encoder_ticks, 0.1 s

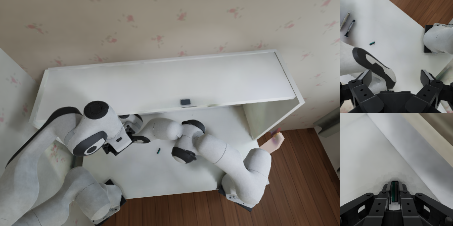R joints 4 71 -2 -57 0 155 -41, 490 354 28, 27 38 -88, 80 -60 -1, 10. L joints 1 -58 4 -146 4 88 50, 176 205 433, 0 1 -100, -58 81 1, 85. Camera -116 -1 1247, 47 -2 -88, -9 -100 -2
2096,2853,2028,1402,2053,3814,1579,10,2063,1388,2091,390,2091,3045,2622,85

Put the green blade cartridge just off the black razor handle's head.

2097,2799,2027,1356,2053,3806,1579,0,2063,1388,2091,390,2091,3045,2622,85
